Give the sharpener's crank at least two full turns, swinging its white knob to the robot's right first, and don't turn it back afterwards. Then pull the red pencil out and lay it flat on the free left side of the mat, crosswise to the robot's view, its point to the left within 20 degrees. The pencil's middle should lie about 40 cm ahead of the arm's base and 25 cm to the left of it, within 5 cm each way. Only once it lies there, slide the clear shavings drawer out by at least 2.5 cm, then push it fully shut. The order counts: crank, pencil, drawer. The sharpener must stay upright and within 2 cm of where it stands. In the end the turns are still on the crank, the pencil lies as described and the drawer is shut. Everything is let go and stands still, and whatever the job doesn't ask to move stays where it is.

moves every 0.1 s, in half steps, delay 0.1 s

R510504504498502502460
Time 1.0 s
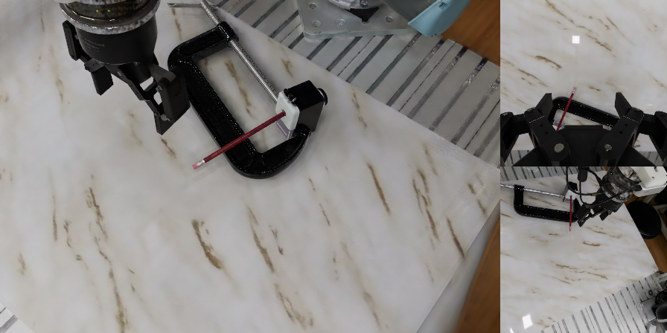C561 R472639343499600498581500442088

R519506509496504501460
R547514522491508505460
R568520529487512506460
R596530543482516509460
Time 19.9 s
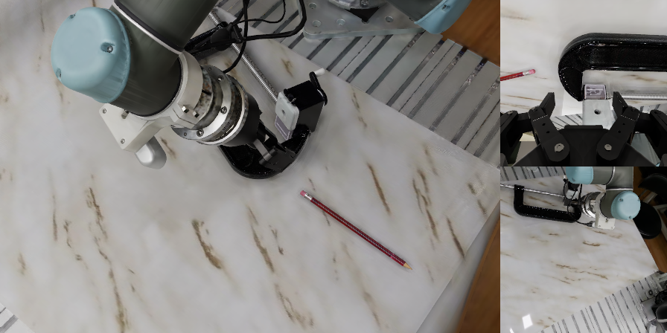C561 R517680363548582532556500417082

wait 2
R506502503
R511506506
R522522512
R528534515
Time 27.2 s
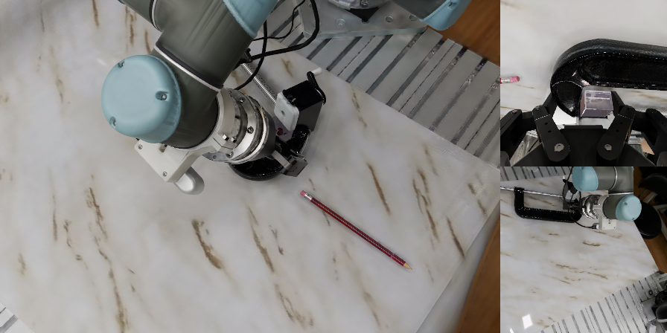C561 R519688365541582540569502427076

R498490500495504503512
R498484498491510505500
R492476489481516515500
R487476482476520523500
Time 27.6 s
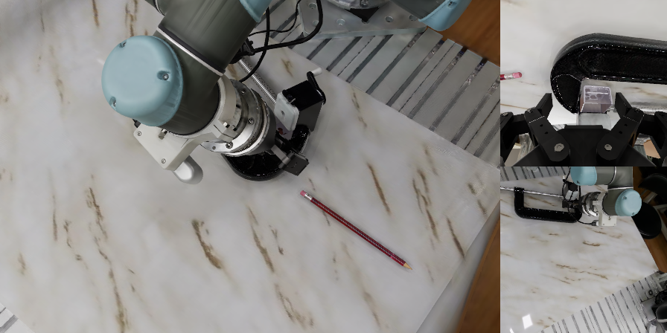C561 R519685365539585534565500424088

R479480466470522536500
R476488460469522542500
R479494464476516537500
R485496477484510526500
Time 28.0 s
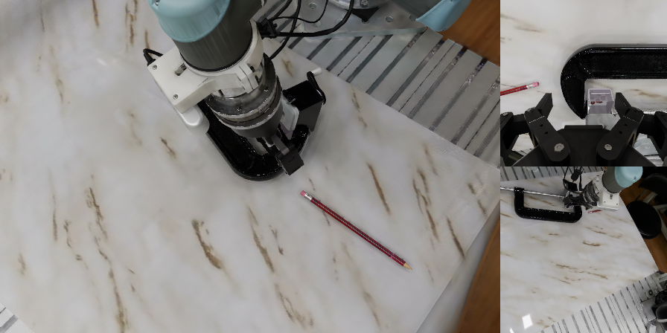C561 R515682359520597513555500416088

R493500491493504509500
R499500496
hold
hold
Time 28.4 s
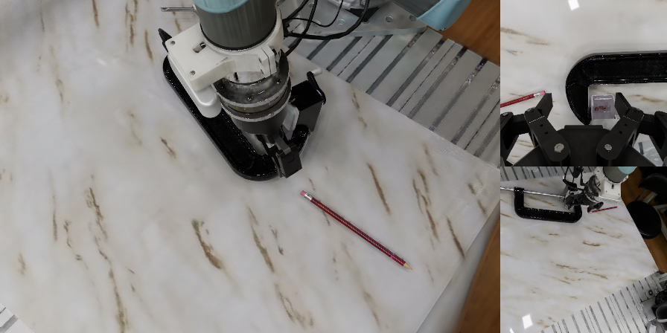C561 R514682357516598510553499415088

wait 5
R504506501503498496500
R506510501505498493500
R514522504513494482500
R517530507518492476500
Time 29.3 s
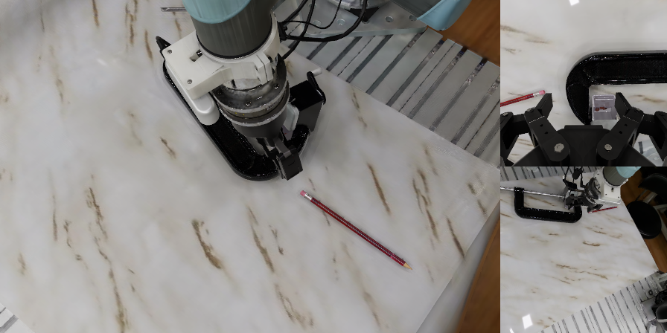C561 R515683357521597513554500416088

R528528516521494471500
R537518524519498471500
R538508526516500474500
R535506524513500480500
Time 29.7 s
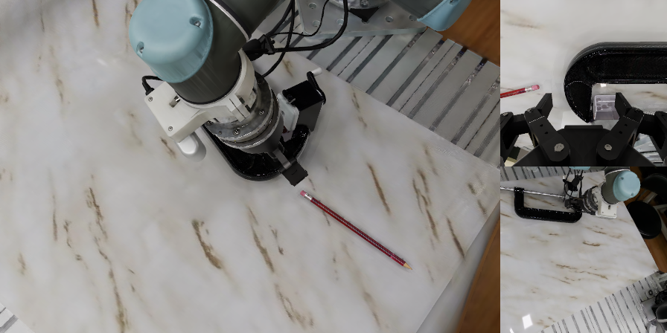C561 R521687361537589525557500418088

R525504518508500489500
R518502513
R509502505
R505500505
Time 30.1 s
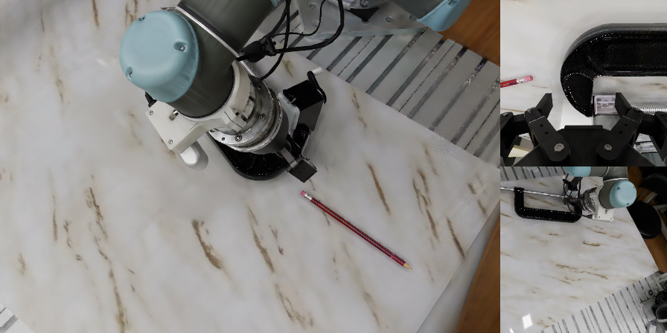C561 R524688363541587528557500418088

hold
hold
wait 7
R491490493
R482480487
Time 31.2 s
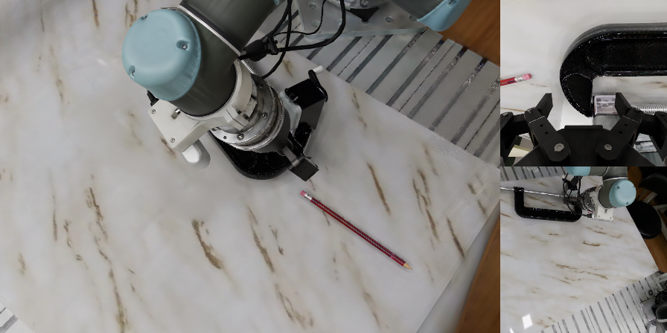C561 R524688364542587528557500418088

R467444477495500507500
R460418473492500513500
R460394473487500518500
R467392479487500520500
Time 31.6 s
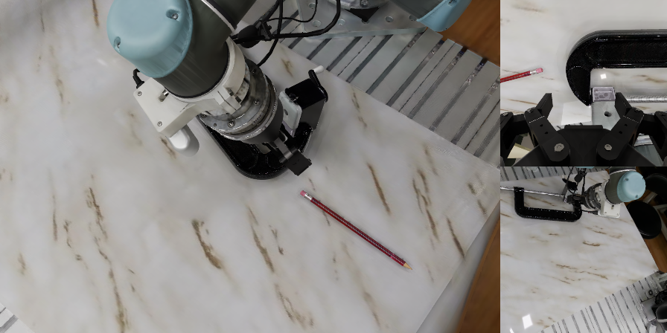C561 R518675359536590525556500417088

R478416484487500518500
R485440490492500513500
R493474495497500506500
R495488495
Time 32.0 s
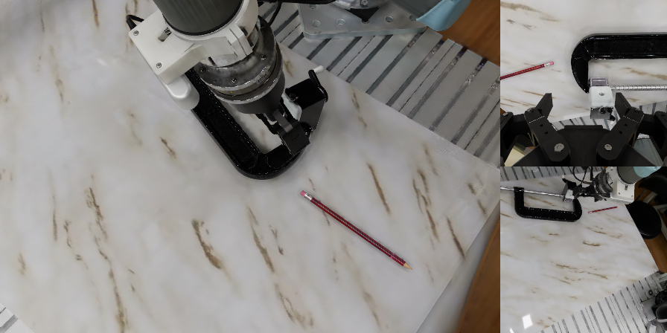C561 R516663358529594519556500417088

R498500498
R496500497
hold
hold
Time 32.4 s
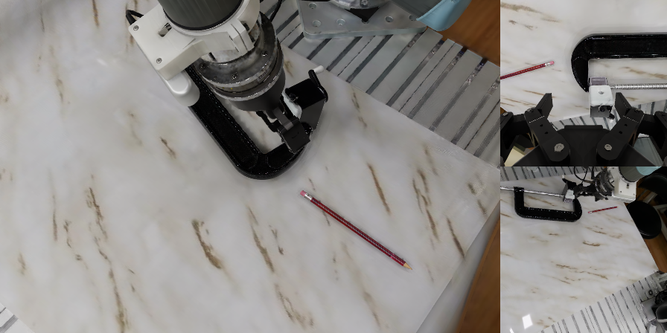C561 R515663358528594520556500417088

hold
hold
hold
hold
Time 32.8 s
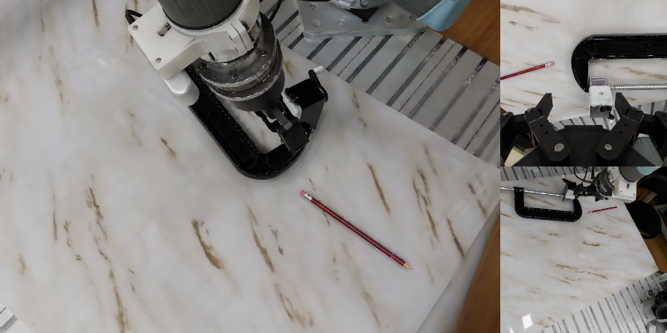C561 R515663357528594519556500417088

hold
hold
hold
hold
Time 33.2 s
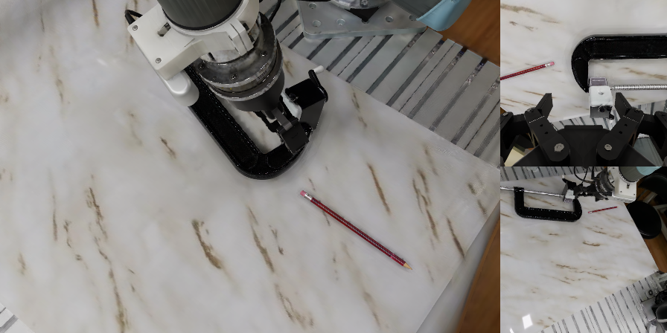C561 R515663357528594519557500417088

done
